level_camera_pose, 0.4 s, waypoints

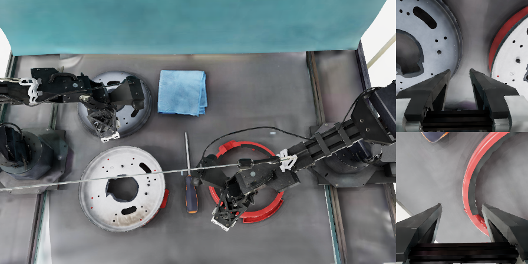R 94 867 106, -7 99 -11, 54 13 83, 52. L -233 843 334, 7 100 2, 30 0 -95, 24. Camera 958, 1 94 34, 100 -1 0
R523717277493599489554513583052 L442711334507600502530500405024

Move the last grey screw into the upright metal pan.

L440722344500600500545500411024
